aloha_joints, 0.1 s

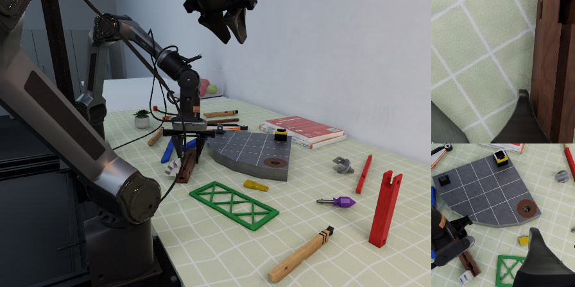R joints 26 58 -76 0 66 0, 248 -170 344, 62 28 -74, 40 -92 -1, 31. L joints -44 109 -67 -19 50 89, 220 13 24, -14 -23 -96, -85 53 0, 40. Camera -46 -676 337, 42 84 -34, 89 -45 0
[-0.767, 1.896, -1.167, -0.336, 0.874, 1.558, 0.40, 0.453, 1.012, -1.323, 0.003, 1.154, -0.001, 0.31]

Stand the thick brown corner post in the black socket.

[-0.766, 1.908, -1.169, -0.338, 0.870, 1.559, 0.41, 0.453, 1.012, -1.323, 0.003, 1.154, -0.001, 0.30]
